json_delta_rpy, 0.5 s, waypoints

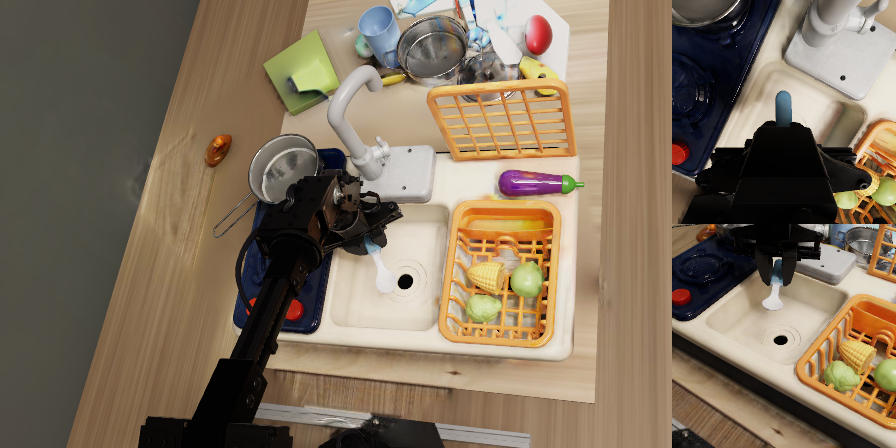R 261 28 39, 13 7 -99, 48 -88 0, 15. Camera 4 -250 700, 35 41 -84, 17 -91 -37

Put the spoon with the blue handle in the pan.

{"arm": {"position": {"x": 39.1, "y": 85.6, "z": 58.9}, "rotation": {"roll": -5.9, "pitch": 10.5, "yaw": -0.8}, "grip": 0.00}}
